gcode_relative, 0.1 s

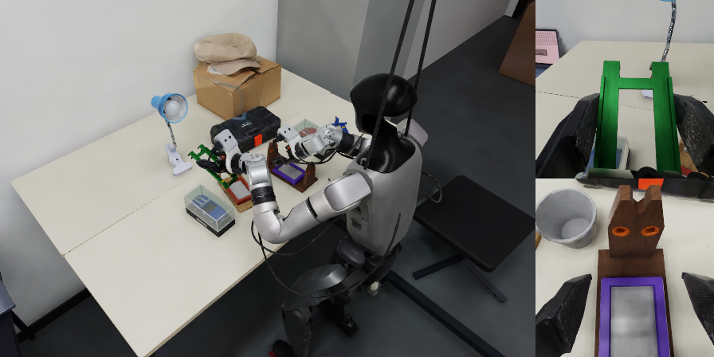R 362 -31 59, 70 3 -71, 5 -100 1, 78. L 421 234 186, 94 25 -23, 23 -97 -10, 59. Camera -321 718 961, 50 -50 -71, -70 -71 0

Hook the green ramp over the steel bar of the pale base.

T1 G91 G1 X0.0 Y0.0 Z0.0 A0.0 B0.0 C0.0 S77.7
T2 G91 G1 X-0.4 Y-12.6 Z-10.1 A0.0 B0.3 C-2.6 S17.1
